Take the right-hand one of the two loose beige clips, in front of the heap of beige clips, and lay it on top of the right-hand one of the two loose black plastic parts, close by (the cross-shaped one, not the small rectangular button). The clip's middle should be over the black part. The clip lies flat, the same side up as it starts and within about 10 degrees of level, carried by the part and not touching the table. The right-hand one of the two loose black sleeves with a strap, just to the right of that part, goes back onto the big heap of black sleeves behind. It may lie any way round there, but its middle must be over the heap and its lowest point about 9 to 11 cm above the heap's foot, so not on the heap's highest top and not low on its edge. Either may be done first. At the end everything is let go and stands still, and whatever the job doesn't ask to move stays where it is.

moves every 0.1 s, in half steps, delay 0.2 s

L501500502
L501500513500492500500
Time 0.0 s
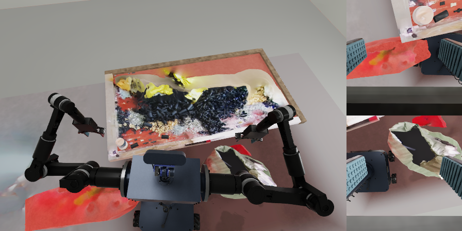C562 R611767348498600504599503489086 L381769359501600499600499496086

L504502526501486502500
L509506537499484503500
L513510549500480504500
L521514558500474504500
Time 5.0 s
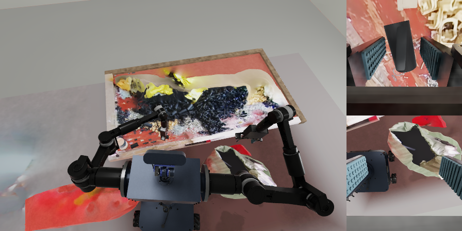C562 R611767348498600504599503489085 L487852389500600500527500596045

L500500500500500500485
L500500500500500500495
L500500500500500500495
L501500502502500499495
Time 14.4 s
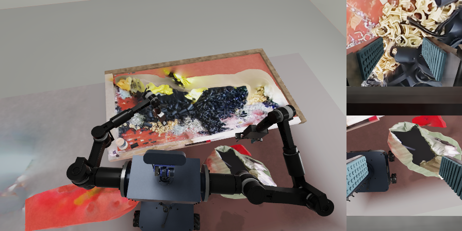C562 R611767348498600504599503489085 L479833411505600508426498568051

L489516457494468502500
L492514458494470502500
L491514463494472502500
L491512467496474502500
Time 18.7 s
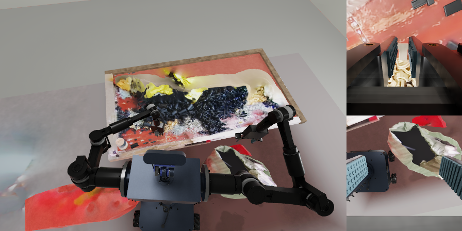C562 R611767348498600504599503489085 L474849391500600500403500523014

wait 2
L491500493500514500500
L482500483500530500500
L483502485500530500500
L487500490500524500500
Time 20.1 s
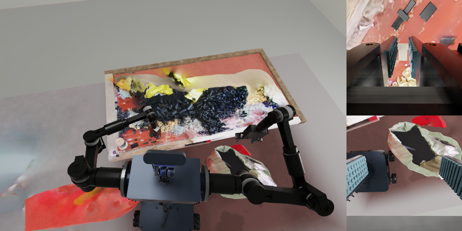C562 R611767348498600504599503489085 L468848386501600500425500566015

L488500492500528500500
L490500491500528500500
L490500491500528500500
L489500489501526502500
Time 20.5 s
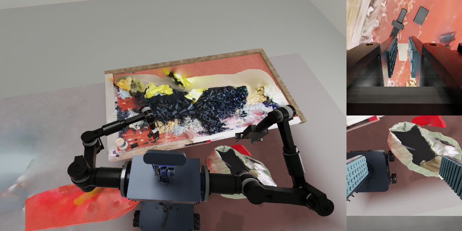C562 R611767348498600504599503489085 L466848384501600500442500581015

L489500489501526502500
L490500491500526500500
L488500492498522501500
L490500491498518501500
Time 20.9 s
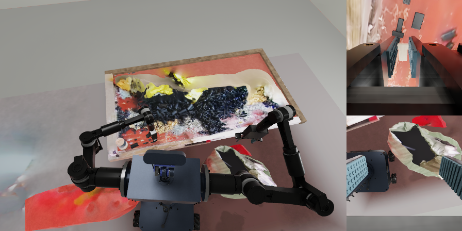C562 R611767348498600504599503489085 L464848382500600500460500592015

L490502491500518500500
L490502491500520500500
L491510493500514500500
L493518494500506500500
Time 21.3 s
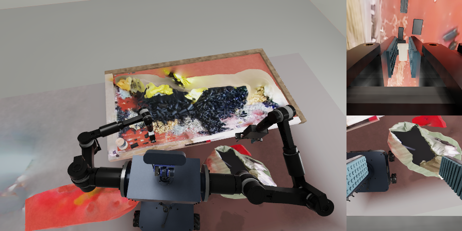C562 R611767348498600504599503489085 L462848380500600500474500597015

L496516495
L499512498
L500510500
L500506500500502500512
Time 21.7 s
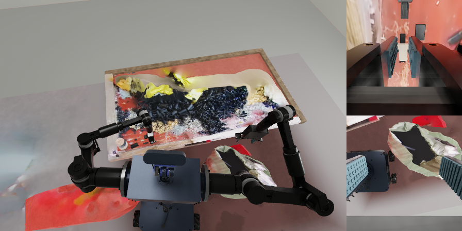C562 R611767348498600504599503489085 L460851379500600500479500598015

L500502500500502500512
L500500500500500500510
hold
hold
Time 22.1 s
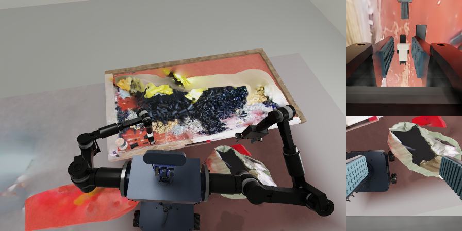C562 R611767348498600504599503489085 L460852379500600500480500598024

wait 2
L500488500
L500476500
L500472500500500500523
L500472500500500500523
L500470500500500500516
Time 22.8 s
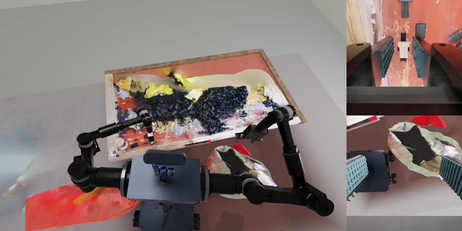C562 R611767348498600504599503489085 L461849379500600500480500598028

L500470500
L500484500
hold
hold
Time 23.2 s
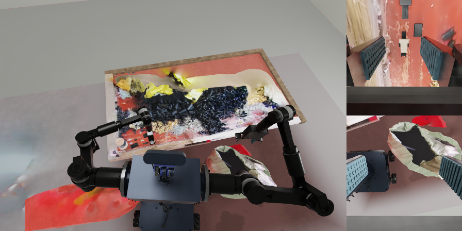C562 R611767348498600504599503489085 L461844379500600500480500598046

hold
hold
hold
hold
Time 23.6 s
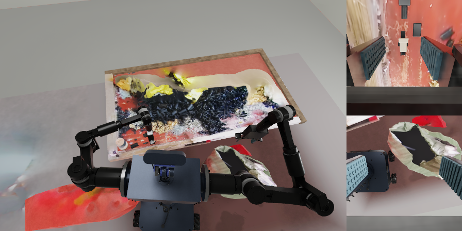C562 R611767348498600504599503489085 L461843379500600500480500598046

hold
hold
hold
hold
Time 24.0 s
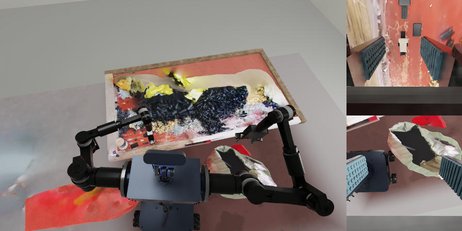C562 R611767348498600504599503489085 L461843379500600500480500598046

hold
hold
hold
hold
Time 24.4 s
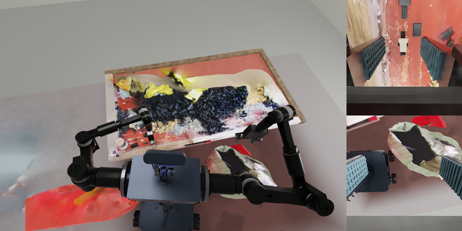C562 R611767348498600504599503489085 L461843379500600500480500598046

done
